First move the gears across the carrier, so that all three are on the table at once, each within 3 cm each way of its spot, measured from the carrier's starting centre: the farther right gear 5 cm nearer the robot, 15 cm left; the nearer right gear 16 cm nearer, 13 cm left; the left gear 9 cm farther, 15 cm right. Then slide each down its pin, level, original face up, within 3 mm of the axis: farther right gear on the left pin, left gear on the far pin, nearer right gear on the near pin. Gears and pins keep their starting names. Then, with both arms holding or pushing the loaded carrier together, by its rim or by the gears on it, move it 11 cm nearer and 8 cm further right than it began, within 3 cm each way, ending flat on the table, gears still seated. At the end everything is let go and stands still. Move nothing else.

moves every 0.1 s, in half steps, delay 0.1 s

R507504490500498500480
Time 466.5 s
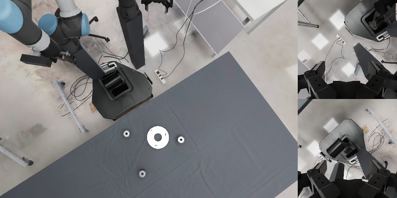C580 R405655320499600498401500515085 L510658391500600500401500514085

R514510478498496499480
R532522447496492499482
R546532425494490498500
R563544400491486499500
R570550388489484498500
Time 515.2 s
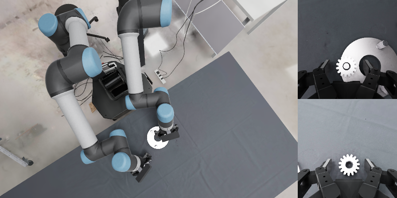C580 R497728190537589472439500421065 L528726233513590458404500472065

hold
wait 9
R498500499500500500460 L500488500
R498500499500500500460 L500476500
R500500500500500500460 L498444506
R500500500500500500471 L498418511
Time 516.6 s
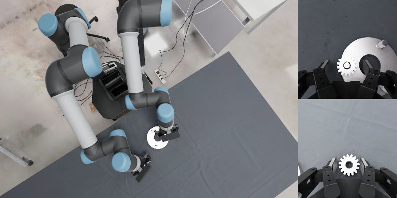C580 R497728190537589472439500421043 L529724233512590458404500472065

R500500500500500500479 L490422553
R498500499500500500479 L483444592
R498500499500500500479 L476476625497498501500
L475488627
L471502629497496501500
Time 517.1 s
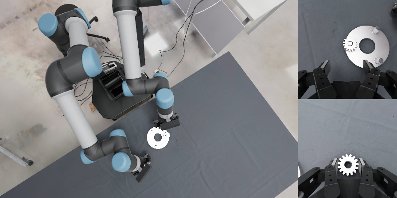C580 R497728190537589472439500421039 L526714251512590458404500471065

L472502627
L474510610
L479518591
L486522555
L491518532
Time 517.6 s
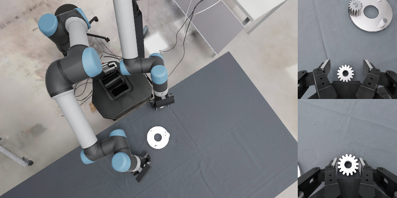C580 R497728190537589472439500421039 L521718277513590458405500470065

L493506507
L494500501
L495494497
L495494497
L496494495
L496494495
L498494496
L498494496
L498494496
L498494496
L498494496
L498496496
L498496499
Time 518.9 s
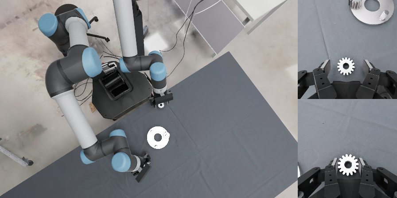C580 R497728189537589472439500421039 L520719280513590458405500470065

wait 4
R500488500
R500474500
R506440506
R510410511
R534414551497496501490
R556434586497490501490
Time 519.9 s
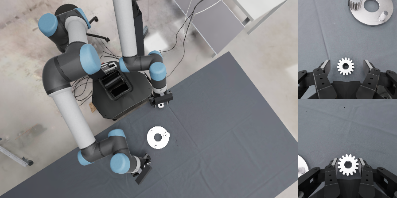C580 R498719191537589473439501421039 L520719280513590457405500470065

R572470613498488499490
R571484611498488499490
R557504589498492499490
R545508567
R524510532
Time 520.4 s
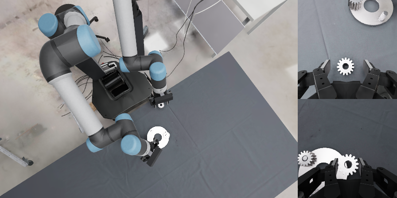C580 R510716213538589475445500416039 L520719280513590457405500470065

R515506517
R505498503
R505498503
R505498503
R505496503
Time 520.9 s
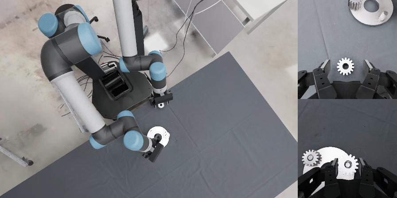C580 R512717216538589475446500416039 L520719280513590457405500470065

R505496503
R505496503
R505496503
R503496502
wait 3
R498500499
R497504498
R497504498
R498506499
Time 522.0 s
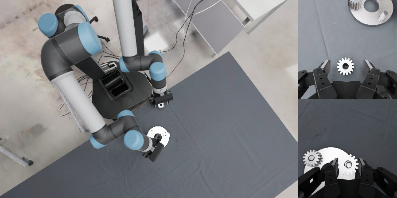C580 R513717216539589475446500416039 L520719280513590457405500470065

R498506499
R497506498
R497506498
R498506499
R498504499
R498504499
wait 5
R500504500
R500508500
R500510500
R499512502
R499512502
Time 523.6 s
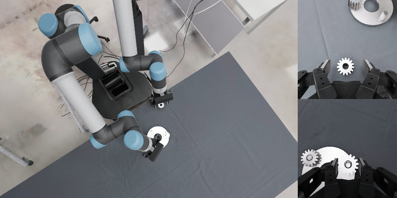C580 R512719216539589475446500416039 L520719280513590457405500470065

R499512502
R500508500
R500506500
hold
hold
